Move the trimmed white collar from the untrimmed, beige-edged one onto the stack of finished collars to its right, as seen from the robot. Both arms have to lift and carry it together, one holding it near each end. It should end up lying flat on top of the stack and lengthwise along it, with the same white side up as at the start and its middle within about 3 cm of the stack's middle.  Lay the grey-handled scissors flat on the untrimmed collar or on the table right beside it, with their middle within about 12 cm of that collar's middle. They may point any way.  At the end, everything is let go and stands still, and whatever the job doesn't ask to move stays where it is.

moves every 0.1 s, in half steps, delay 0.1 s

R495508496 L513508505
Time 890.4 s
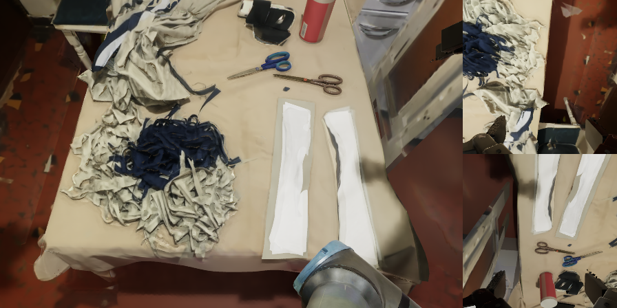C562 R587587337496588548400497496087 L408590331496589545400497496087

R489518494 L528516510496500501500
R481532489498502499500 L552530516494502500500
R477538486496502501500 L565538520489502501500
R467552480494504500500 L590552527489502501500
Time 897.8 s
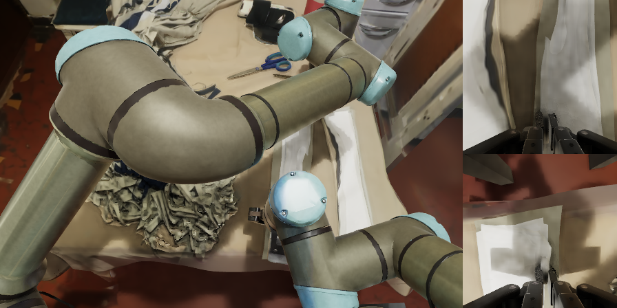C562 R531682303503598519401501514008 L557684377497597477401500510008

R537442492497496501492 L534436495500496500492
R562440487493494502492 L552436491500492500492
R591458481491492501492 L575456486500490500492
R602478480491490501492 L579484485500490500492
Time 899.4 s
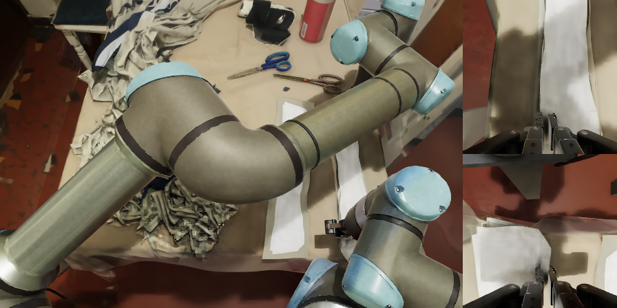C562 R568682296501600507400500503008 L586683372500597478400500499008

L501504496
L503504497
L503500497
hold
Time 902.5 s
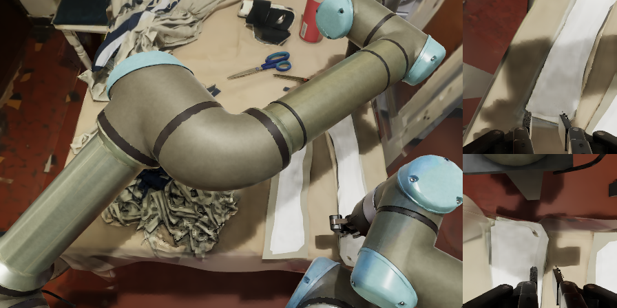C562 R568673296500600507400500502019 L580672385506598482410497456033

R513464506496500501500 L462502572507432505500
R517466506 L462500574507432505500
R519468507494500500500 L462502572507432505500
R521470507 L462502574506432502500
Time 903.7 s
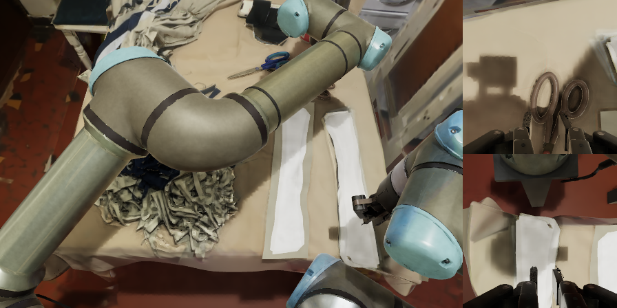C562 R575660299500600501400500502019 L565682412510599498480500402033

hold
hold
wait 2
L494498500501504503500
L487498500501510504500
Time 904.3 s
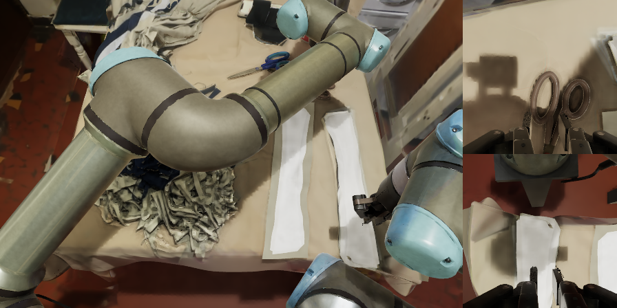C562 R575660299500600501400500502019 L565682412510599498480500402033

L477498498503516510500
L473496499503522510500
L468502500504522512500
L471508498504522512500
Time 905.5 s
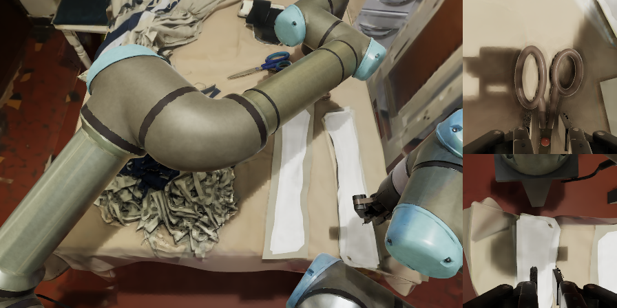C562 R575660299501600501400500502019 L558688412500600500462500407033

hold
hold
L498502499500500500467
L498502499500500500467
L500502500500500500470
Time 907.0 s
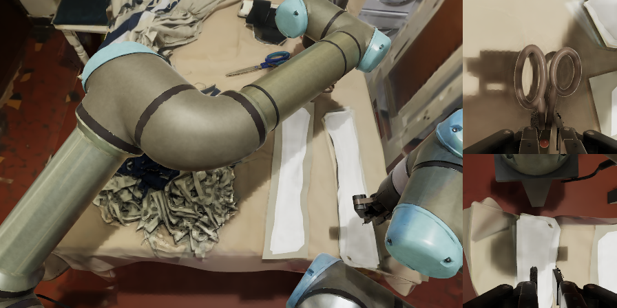C562 R575660299501600501400501502019 L557679410500600499459499409018

L478472404503564499490
L476486403501564498490
L477498401500566500490
L477496401500564500490
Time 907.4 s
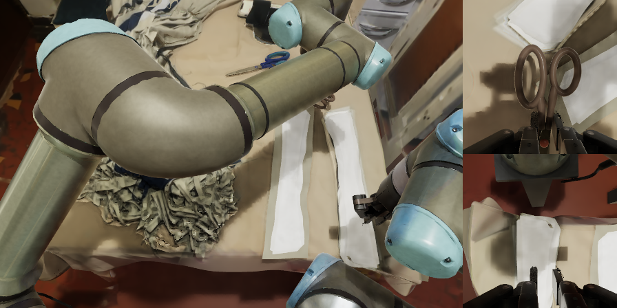C562 R575660299501600501400501502019 L552676392500600499426500432018

L477496401500564500490
L477496401500564500490
L477498401500566500490
L478496399501566498490
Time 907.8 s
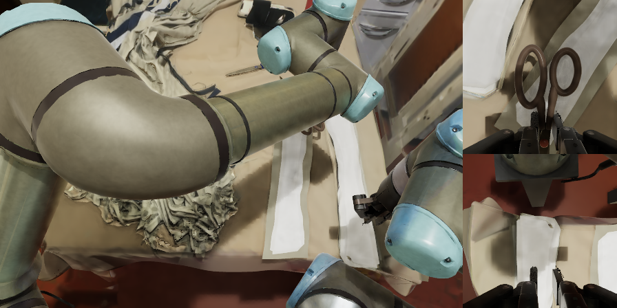C562 R575660299501600501400501502019 L548676374500600499405499467018

L476500403501564498490
L476504403500564500490
L484520425502550501490
L487534445502536501490
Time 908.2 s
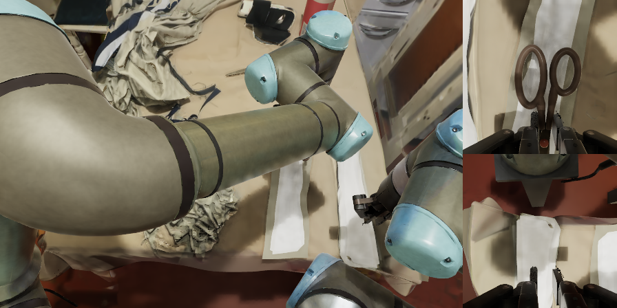C562 R575660299501600501400501502019 L543677358500600499400500506018

L494540475501516498490
L498538489500508500490
L503530499
L498528499
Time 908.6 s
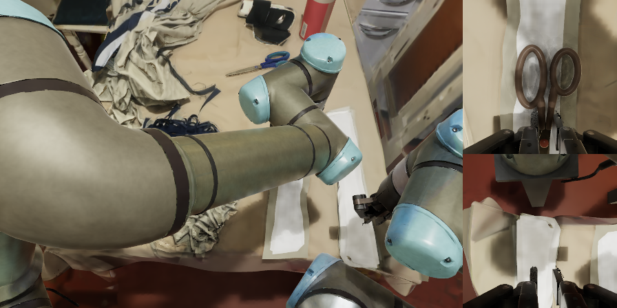C562 R575660299501600501400501502019 L543683355500600500401500513018

L501518498
L501516498
L501510498
L501506498
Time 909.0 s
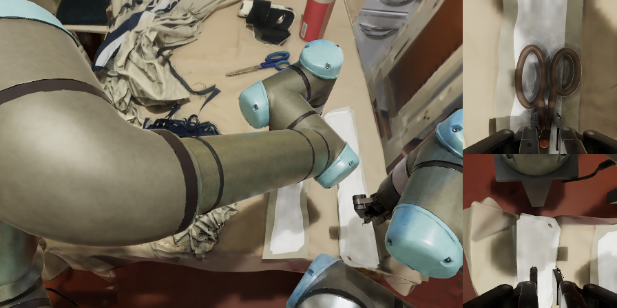C562 R575660299501600501400501502019 L543686355500600500401500513018

hold
hold
hold
L500500500500500500514
L500498500500500500511
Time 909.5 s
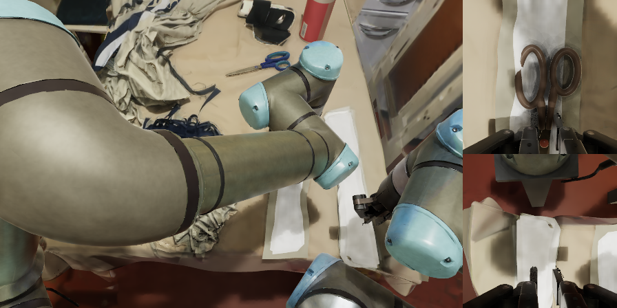C562 R575660299501600501400501502019 L543687354500600500401500513018

L500494500500500500511
L500490500
L500474500
L502458501
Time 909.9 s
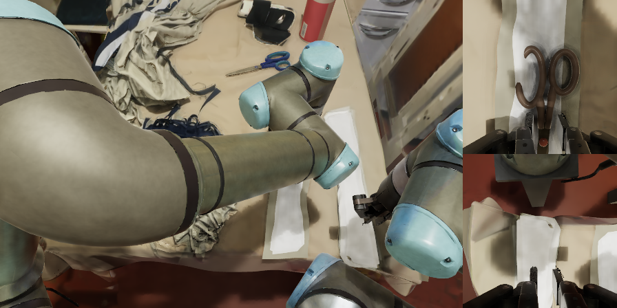C562 R575660299501600501400501502019 L542686354499600499401500513029

L502432501
L502416501
L502404501
L502404501
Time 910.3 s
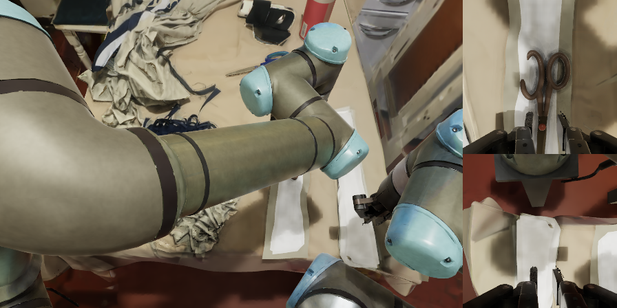C562 R575660299501600501400501502019 L542675354499600499401500513029

L502420501
L502436501
L502466501
L502482501
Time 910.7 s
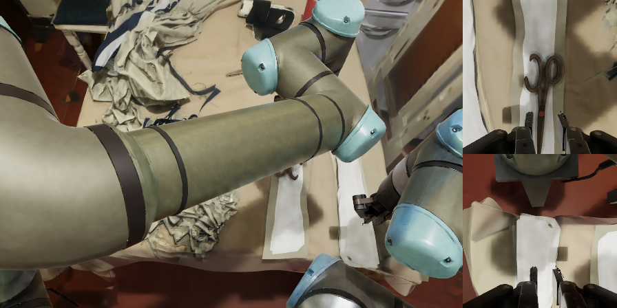C562 R575660299501600501400501502019 L543662354500600500401500513029

hold
hold
hold
hold
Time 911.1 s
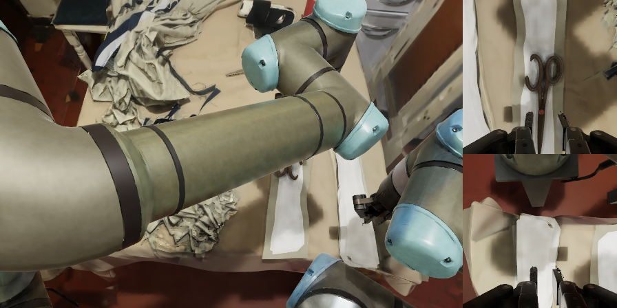C562 R575660299501600501400501502019 L543661354500600500401500513029

hold
hold
hold
hold
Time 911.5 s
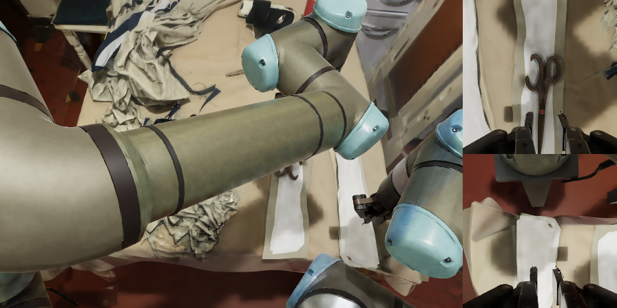C562 R575660299501600501400501502019 L543661354500600500401500513029

hold
hold
hold
hold
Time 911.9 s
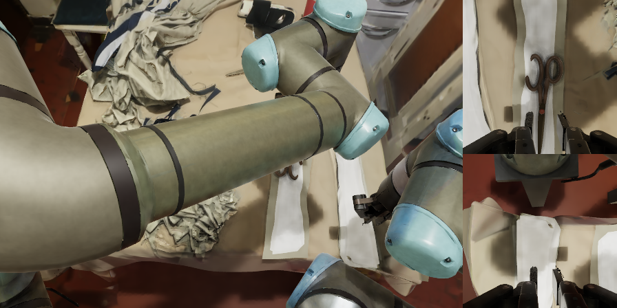C562 R575660299501600501400501502019 L543661354500600500401500513029

done
